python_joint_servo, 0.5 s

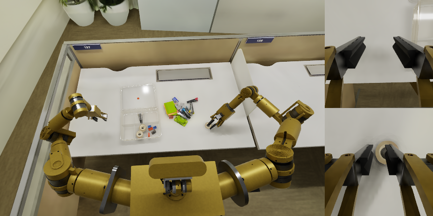R joints -42 33 38 -78 94 85 -88, 390 -336 34, -18 39 -90, 90 44 1, 21. L joints 25 46 -44 -108 -70 117 -65, 432 443 152, 13 -1 -99, -1 -100 1, 51. Camera -86 43 1266, 46 -2 -89, -5 -100 -1
right.servo_j([-0.731, 0.569, 0.655, -1.364, 1.638, 1.486, -1.543])
right.gripper.move(0.021)
left.servo_j([0.445, 0.804, -0.762, -1.887, -1.229, 2.037, -1.134])
left.gripper.move(0.051)

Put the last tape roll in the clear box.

right.servo_j([-0.746, 0.579, 0.653, -1.353, 1.631, 1.472, -1.552])
right.gripper.move(0.000)
left.gripper.move(0.052)
